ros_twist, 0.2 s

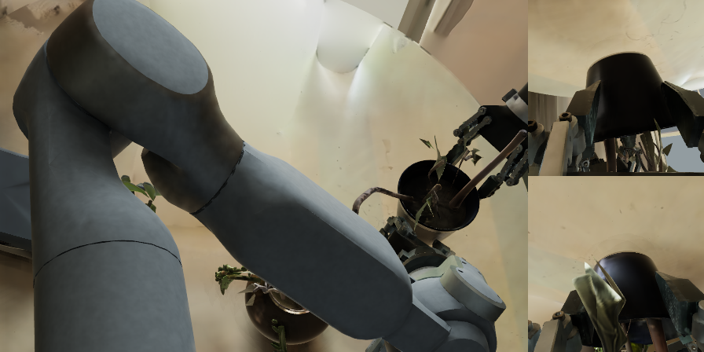R 488 -182 74, -31 47 -82, -83 -56 0, 51. L 426 -119 70, 70 -28 -66, 51 84 19, 52. Camera -7 206 845, 55 -14 -82, -8 -99 12

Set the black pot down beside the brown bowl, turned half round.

right_twist: {linear: {x: -0.002, y: -0.002, z: 0.003}, angular: {x: 0.03, y: 0.01, z: 0.02}}
right_gripper: {position: 0.050}
left_twist: {linear: {x: -0.003, y: -0.001, z: 0.001}, angular: {x: 0.02, y: 0.01, z: -0.01}}
left_gripper: {position: 0.050}
